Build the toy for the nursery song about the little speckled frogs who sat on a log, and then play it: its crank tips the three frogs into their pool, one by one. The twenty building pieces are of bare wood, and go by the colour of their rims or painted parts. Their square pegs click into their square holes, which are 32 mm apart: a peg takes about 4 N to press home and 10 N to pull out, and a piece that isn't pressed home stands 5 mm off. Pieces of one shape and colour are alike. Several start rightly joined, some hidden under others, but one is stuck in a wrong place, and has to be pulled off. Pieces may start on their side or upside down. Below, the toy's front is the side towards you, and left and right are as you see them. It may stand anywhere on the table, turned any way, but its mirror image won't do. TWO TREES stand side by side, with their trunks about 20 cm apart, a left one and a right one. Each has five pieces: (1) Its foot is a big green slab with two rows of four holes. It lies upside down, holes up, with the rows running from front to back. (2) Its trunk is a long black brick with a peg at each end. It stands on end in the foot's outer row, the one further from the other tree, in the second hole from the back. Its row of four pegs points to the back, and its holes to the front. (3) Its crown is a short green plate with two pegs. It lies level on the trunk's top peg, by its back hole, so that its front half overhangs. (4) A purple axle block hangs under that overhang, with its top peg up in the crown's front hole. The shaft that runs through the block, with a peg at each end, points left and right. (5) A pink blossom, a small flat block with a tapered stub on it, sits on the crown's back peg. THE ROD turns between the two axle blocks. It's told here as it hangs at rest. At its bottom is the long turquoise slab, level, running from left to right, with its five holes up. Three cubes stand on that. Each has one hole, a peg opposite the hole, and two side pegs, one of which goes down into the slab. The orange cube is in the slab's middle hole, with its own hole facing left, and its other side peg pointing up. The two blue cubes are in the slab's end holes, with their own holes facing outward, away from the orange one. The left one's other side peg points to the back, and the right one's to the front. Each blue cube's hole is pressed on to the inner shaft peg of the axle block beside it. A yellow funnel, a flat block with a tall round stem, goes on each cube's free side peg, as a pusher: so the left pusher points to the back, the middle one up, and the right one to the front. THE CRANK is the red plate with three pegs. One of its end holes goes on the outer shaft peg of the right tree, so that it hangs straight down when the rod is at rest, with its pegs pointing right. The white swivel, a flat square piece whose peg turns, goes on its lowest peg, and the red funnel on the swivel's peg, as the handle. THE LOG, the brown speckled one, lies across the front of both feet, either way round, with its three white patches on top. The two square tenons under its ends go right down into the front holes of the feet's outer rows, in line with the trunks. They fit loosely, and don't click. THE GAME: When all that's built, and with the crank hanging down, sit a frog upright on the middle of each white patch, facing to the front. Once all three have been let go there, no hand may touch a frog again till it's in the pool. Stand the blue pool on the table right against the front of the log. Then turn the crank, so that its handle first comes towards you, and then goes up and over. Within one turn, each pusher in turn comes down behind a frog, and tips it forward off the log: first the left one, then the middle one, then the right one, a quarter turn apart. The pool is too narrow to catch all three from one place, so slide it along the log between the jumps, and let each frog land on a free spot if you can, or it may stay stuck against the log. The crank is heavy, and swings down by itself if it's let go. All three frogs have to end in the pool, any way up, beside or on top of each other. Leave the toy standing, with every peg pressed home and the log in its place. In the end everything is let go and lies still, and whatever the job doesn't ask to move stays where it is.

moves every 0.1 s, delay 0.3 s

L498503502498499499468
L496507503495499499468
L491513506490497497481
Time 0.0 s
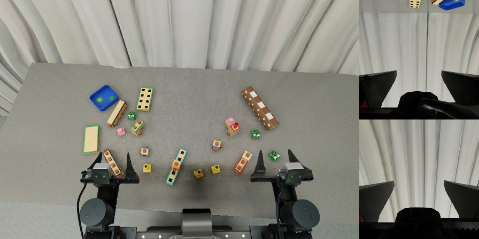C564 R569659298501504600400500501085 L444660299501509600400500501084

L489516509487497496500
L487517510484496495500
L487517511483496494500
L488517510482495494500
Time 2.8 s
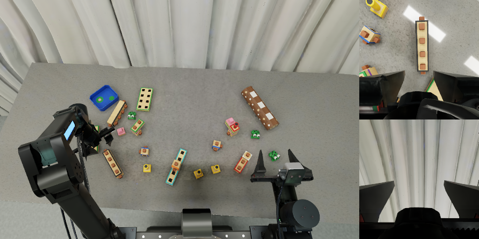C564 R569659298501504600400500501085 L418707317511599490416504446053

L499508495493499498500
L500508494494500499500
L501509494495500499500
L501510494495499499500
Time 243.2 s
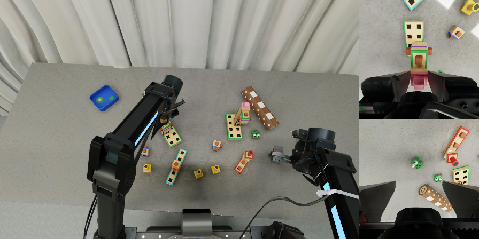C564 R590684296509596527405500531079 L479687341488597521412499452031

L500509495497501500490
L500510495497501500490
L500510494496501500490
L500500500500500500490
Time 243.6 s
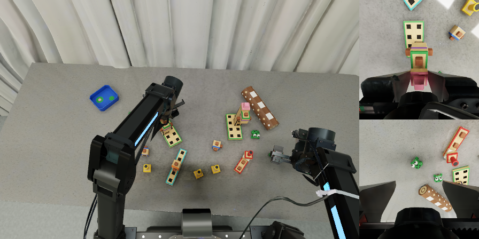C564 R590684296509596527405500531079 L479688341488597521412499452031

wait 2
L500501499
L499496499
L499490499
L501481502500504500490
L502473506501507500490
L506474515501513500490
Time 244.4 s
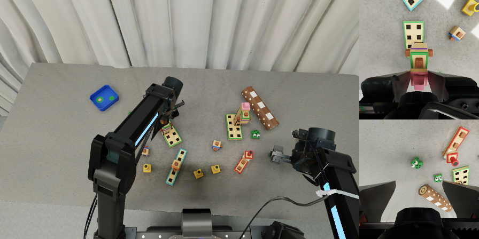C564 R590684296509596527405500531079 L479688341488597520412499452031

L509478521500518501490
L512488526500520501490
L512494525500521501490
L512500526500521501490
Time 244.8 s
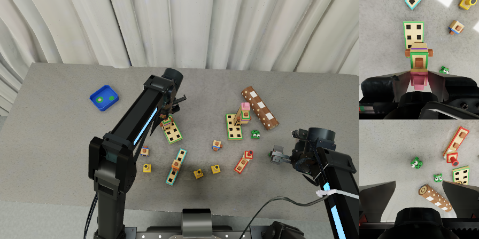C564 R590684296509596527405500531079 L481681345490597522408500461031

L512503525500520501490
L508503516500514500490
L505507509500511500490
L503509507501510500490
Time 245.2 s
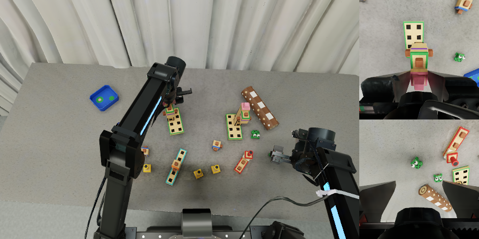C564 R590684296509596527405500531079 L485680355495597523401499484031

L504511509501510500490
L504507508501507499490
L502505506502504499490
L502503504502502499490
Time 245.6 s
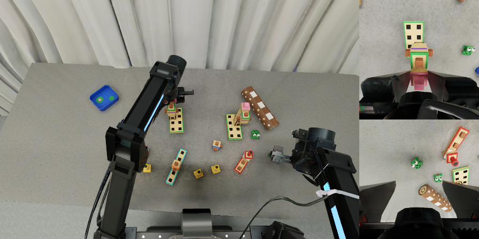C564 R590684296509596527405500531079 L487684358498598522400498498031

L502503504
L502502504
L501501504
L502503504
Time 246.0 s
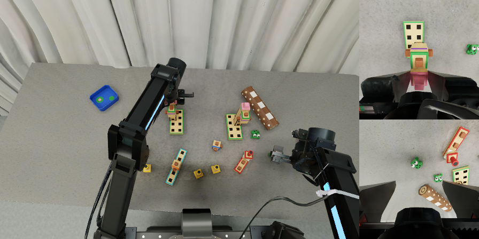C564 R590684296509596527405500531079 L487688359499598521400499502031

L502505504
L502504504
L502503504
L502503504
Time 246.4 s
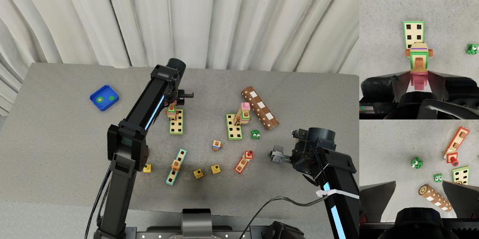C564 R590684296509596527405500531079 L487689359499598522400499502031

L502503504
L502503504
L502503504
L502503504
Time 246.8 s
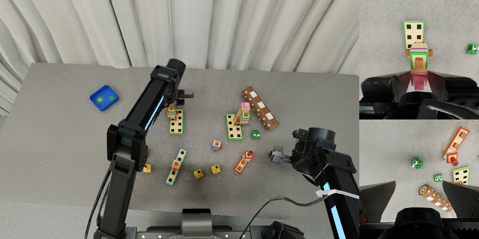C564 R590684296509596527405500531079 L487689359499598522400499502031

L502503504
L501502502
L500502499499500500490
L500502500499500500517
L500502500499500500517
L500503499499500500515
hold
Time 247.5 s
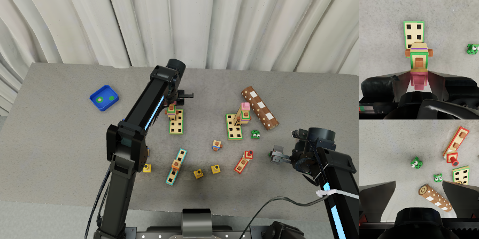C564 R590684296509596527405500531079 L487688359499598522400499502032

hold
hold
hold
L500494499
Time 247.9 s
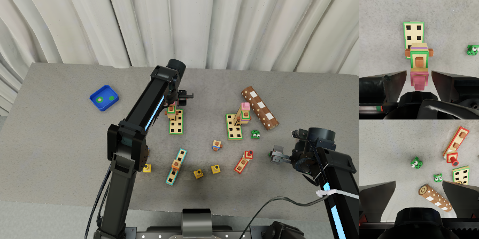C564 R590684296509596527405500531079 L487689358499598521400499502047

L500489498
L500478495500500500505
L500470492500500500505
L494473483499493498500
L487483474497487497500
L484498470496482495500
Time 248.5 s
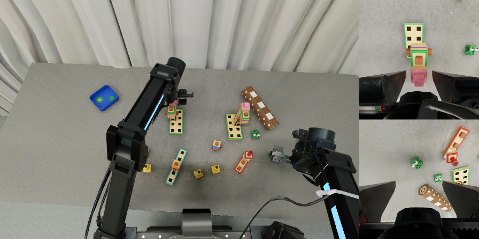C564 R590684296509596527405500531079 L487685357499598520400499502050

L482505472497480495500
L483509475497479494500
L485509477497479494500
L485510479497479494500
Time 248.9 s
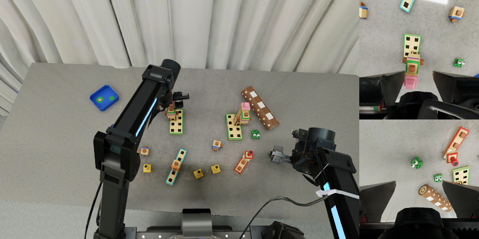C564 R590684296509596527405500531079 L482681347499599515401501485052

L486510479497479494500
L487510480497479494500
L487509480497479495500
L487510481497479495500
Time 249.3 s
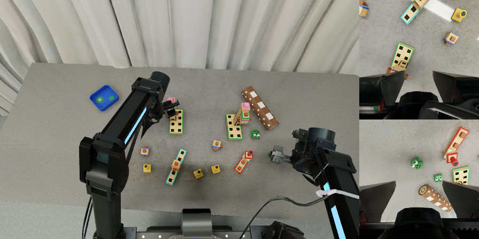C564 R590684296509596527405500531079 L476685336502600509409506460052

L486510481496479495500
L486511482496479495500
L487511481496479495500
L487512481497479495500
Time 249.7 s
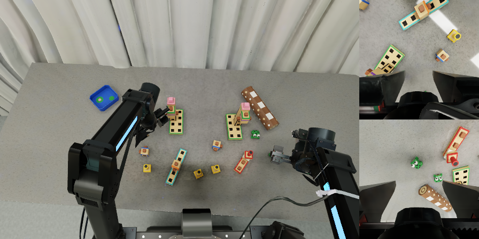C564 R590684296509596527405500531079 L470690328506600504423508437052

L487512481497479495500
L486512481496479495500
L486513480496479495500
L486515479496479495500
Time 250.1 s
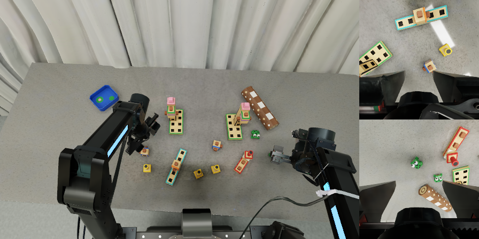C564 R590684296509596527405500531079 L465696320512599501443507418052

L487516479496479495500
L487517480497481495500
L489516483497483496500
L491513487498487497500
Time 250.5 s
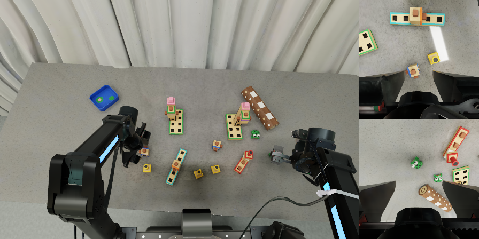C564 R590684296509596527405500531079 L459702311518598498467504406052

L494511491499490498500
L496510494499492498500
L497509495499494499500
L498508495499495499500
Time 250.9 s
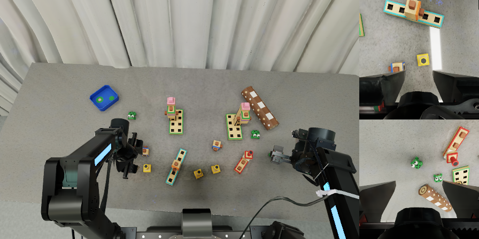C564 R590684296509596527405500531079 L456708304524597498487501401052

L498506495500496499500
L498504497500497500500
L500504499
L501505499500498500500
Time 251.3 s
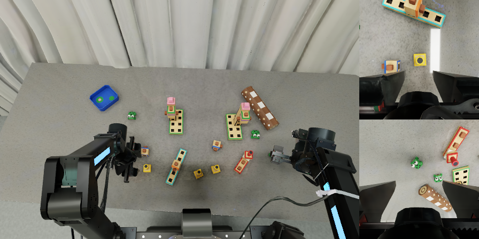C564 R590684296509596527405500531079 L455712302526597498495500400052

L500507498
L500505499
hold
hold
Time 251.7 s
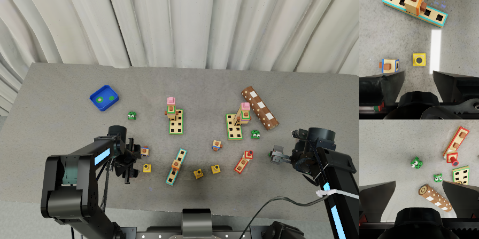C564 R590684296509596527405500531079 L454714302526596499498500400052

hold
hold
hold
hold
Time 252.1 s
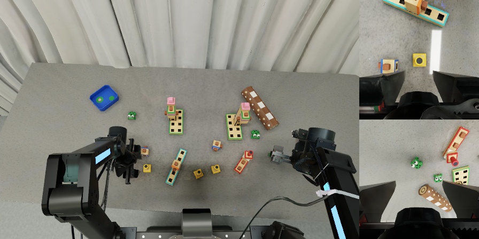C564 R590684296509596527405500531079 L455715302526596500498500400052

hold
L501503499499499500500
L502507499
L504512499
L505515500
L505516501
L504515502
L503511503
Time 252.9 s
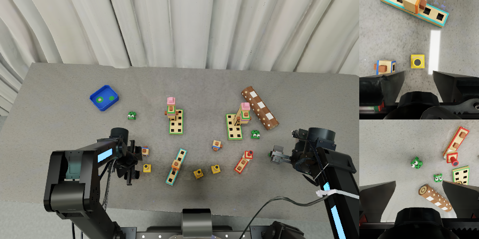C564 R590684296509596527405500531079 L455718301526596498499498400052

L503510502
L503509501
L502509501
L502507502
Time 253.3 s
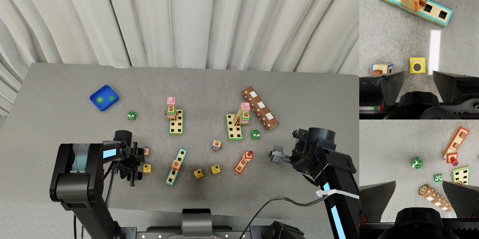C564 R590684296509596527405500531079 L457723301526596499499499400052

L502507501
L502508501
L502507501
L501504501
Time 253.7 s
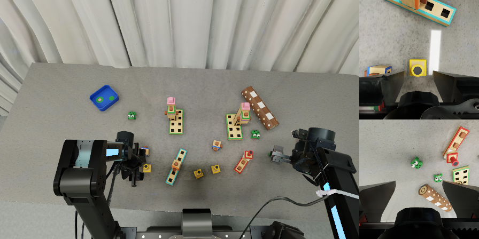C564 R590684296509596527405500531079 L458726301526596499499499400052

hold
L500501500500500500460
L500501500500500500460
L500501500500500500461
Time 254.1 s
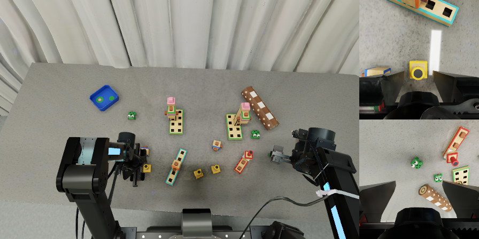C564 R590684296509596527405500531079 L458727301526596499499499400052

L500501500500500500469
L500501500500500500469
L500501500500500500469
hold
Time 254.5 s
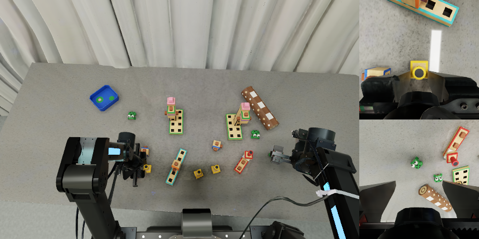C564 R590684296509596527405500531079 L458727301526596499499499400031

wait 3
L500495500
L500489500
L499475504
L498464507499502500490
L496460520499504500490
L494461528499505500490
L493475528499505500490
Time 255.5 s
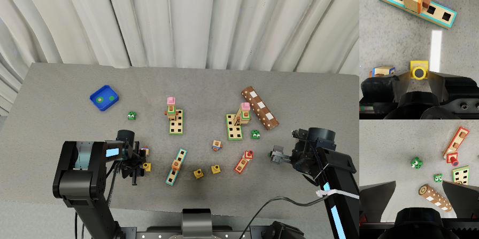C564 R590684296509596527405500531079 L458722303527596500499500400031

L494490521498504500490
L496499515497503500490
L497498513498503500490
L498502507
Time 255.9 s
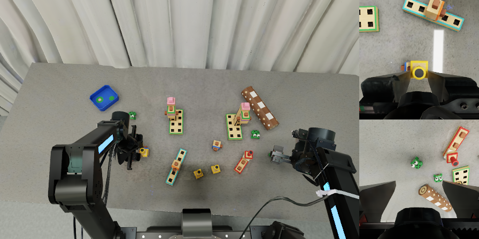C564 R590684296509596527405500531079 L456710315526596500495501400031

L499507501
L499509499
L499507501
L499507501
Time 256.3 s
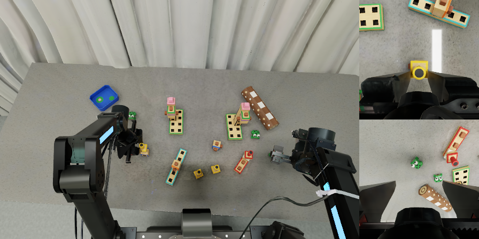C564 R590684296509596527405500531079 L456711319526596497493499400031

L499505501
L499505501
L499505501
L500503500
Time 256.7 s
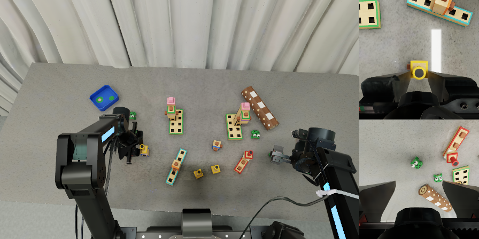C564 R590684296509596527405500531079 L455714319526596496493498400031

hold
hold
hold
hold
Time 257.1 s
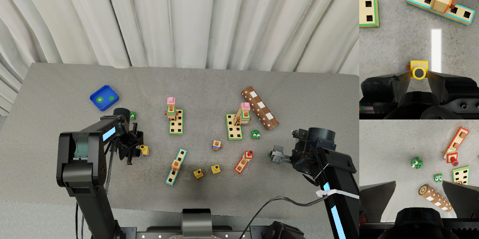C564 R590684296509596527405500531079 L455716319526596496493498400031

hold
hold
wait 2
L499500501
L498501502
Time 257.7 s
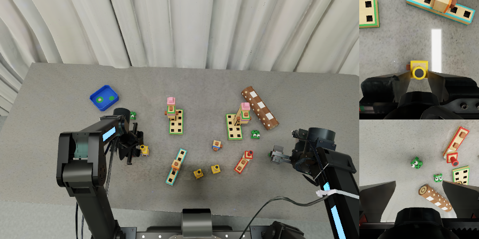C564 R590684296509596527405500531079 L455716319526596496492499400031

L499501501
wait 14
L500501501501500499490
L500502501
L500504501
L501505500
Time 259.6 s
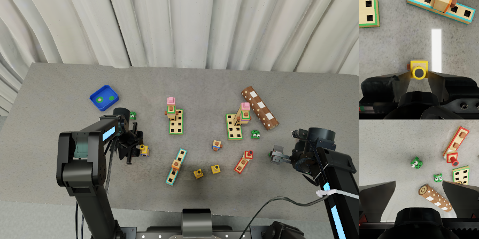C564 R590684296509596527405500531079 L455716319526596497492499400031

L500505499
L499505499
L499505499500500500490
L499506499
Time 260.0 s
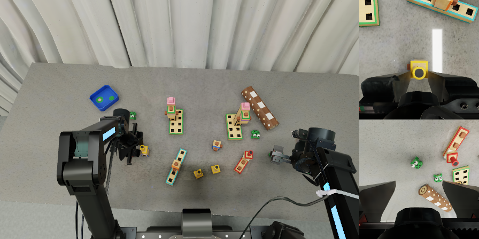C564 R590684296509596527405500531079 L455718319527596497492499400031

L499506499
L499505499
L498505498499500502490
L497506496499500503490
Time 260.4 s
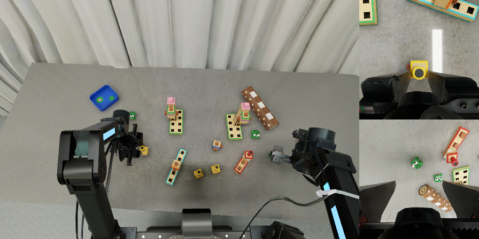C564 R590684296509596527405500531079 L455719319527596497492500400031

L495507495498500504490
L500500500500500500490
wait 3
L500501499500500500517
L500501499500500500517
L500501499500500500515
hold
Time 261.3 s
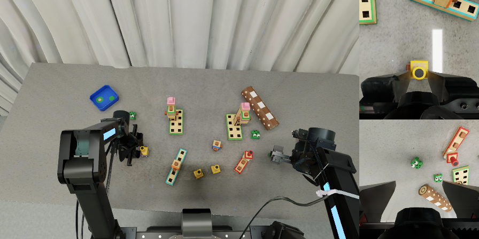C564 R590684296509596527405500531079 L455720319527596497492500400032

hold
hold
hold
L499494501
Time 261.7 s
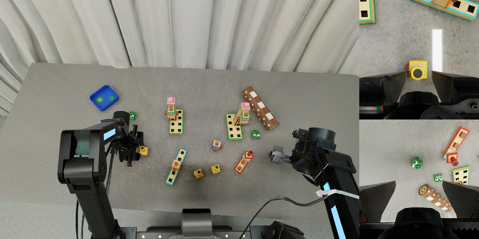C564 R590684296509596527405500531079 L455720318527596497492499400047

L497489501
L495481501
L493476500
L492471498499504500506
L492469497498507501506
L493472488498514501500
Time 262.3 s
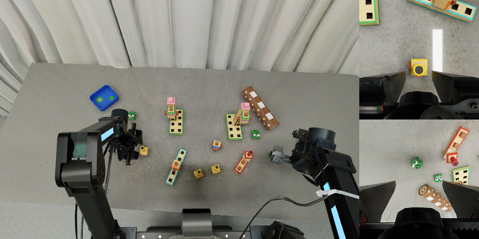C564 R590684296509596527405500531079 L454715319527596498493500400047

L495477480497519501500
L500487474497522501500
L505495474498522501500
L512500477498522501500
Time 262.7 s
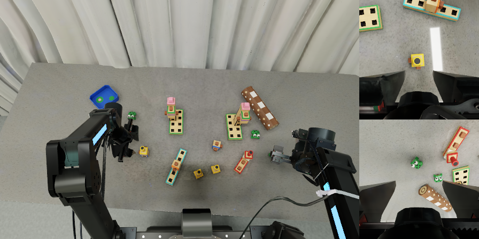C564 R590684296509596527405500531079 L451705317526596494482499402052

L517501483498522500500
L520501488498522500500
L520501490498522500500
L521501492497522500500
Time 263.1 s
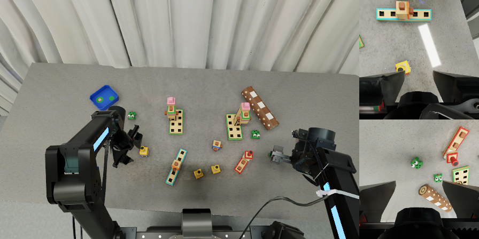C564 R590684296509596527405500531079 L453703309522596485457496410052

L520501493497522499500
L520502493497521499500
L520502494497521499500
L520501495496521499500
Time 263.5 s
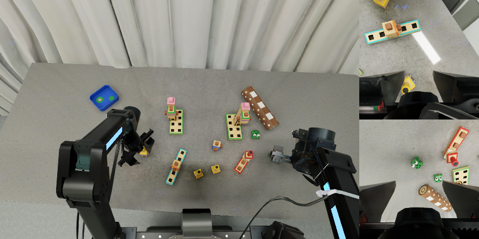C564 R590684296509596527405500531079 L461704305516596477434494425052

L519501495496521499500
L519501495496521499500
L520501496496522499500
L520501497496522498500
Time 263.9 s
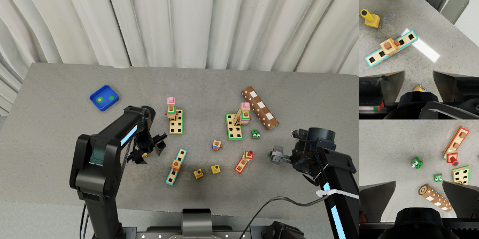C564 R590684296509596527405500531079 L469705304510595470416492446052

L520501497495521498500
L520501498495521498500
L520501498494521498500
L520500500494521498500
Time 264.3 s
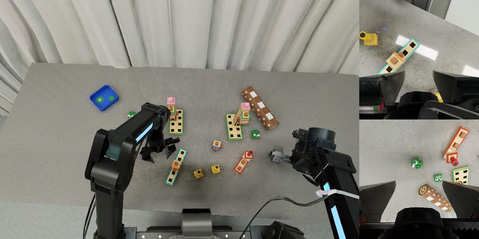C564 R590684296509596527405500531079 L477705304503593464405492471052

L520500501494521498500
L520500505494521498500
L519501508493521498500
L516504509493519498500
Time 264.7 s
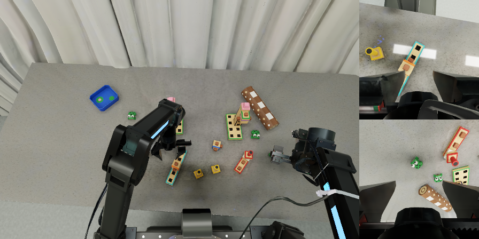C564 R590684296509596527405500531079 L485706305495591460400493497052

L511505507493517499500
L508505505494513499500
L503506499495510499500
L501508495495508499500
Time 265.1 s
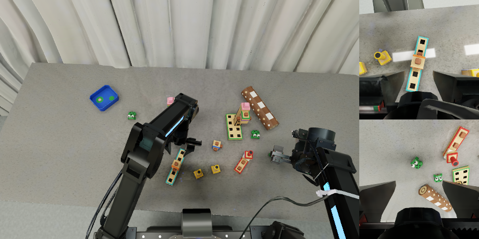C564 R590684296509596527405500531079 L492708309487589457402496522052

L500508495496507499500
L501508496497506499500
L501505497498504499500
L501506496498503499500
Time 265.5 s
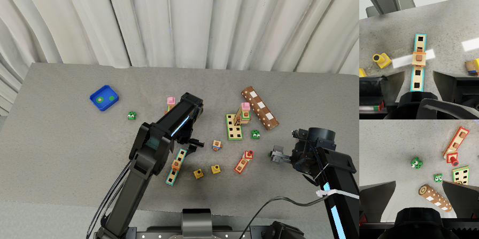C564 R590684296509596527405500531079 L494711310482587455406498534052

L500507495498503499500
L500507495498502500500
L500504497
L501502498
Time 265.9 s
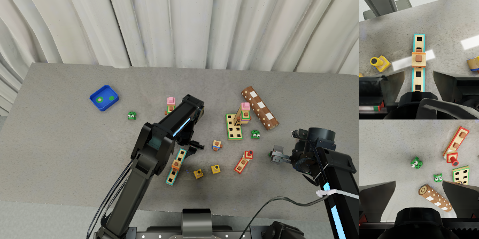C564 R590684296509596527405500531079 L493713309480587454408499539052

L501501498
L501501498
L501501498
L501500498
L501500498
L501500498
L501500498
L501500498
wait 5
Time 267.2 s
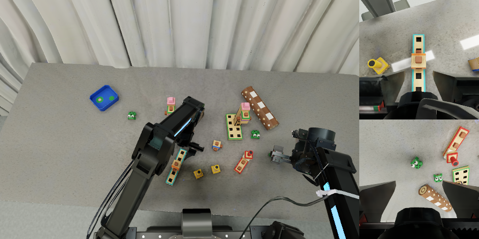C564 R590684296509596527405500531079 L493714308479586454408499540052

L499503498
L499507497
L499511495
L499512495
L499508497
L500505500
